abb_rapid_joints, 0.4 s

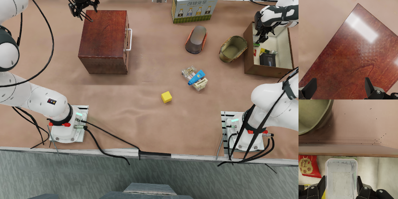R joints -36 30 23 -113 -18 140 -86, 588 -681 62, -1 0 -100, 99 -12 -1, 59. L joints -16 -8 0 -120 -2 110 -54, 488 382 331, 0 0 -100, 63 -77 0, 88. Camera -248 27 1080, 34 2 -94, 4 -100 0
T_ROB_R: MoveAbsJ [-36.3,30.4,22.7,-112.7,-17.8,139.7,-86.1], vmax, fine, tool0;
T_ROB_R: g_MoveTo 58.7;
T_ROB_L: MoveAbsJ [-15.5,-8.1,0.2,-119.8,-1.8,109.7,-54.1], vmax, fine, tool0;
T_ROB_L: g_MoveTo 88.0;

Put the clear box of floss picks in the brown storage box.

T_ROB_R: MoveAbsJ [-35.6,33.0,22.1,-111.6,-18.8,141.8,-85.7], vmax, fine, tool0;
T_ROB_R: g_MoveTo 18.9;
T_ROB_L: g_MoveTo 88.3;
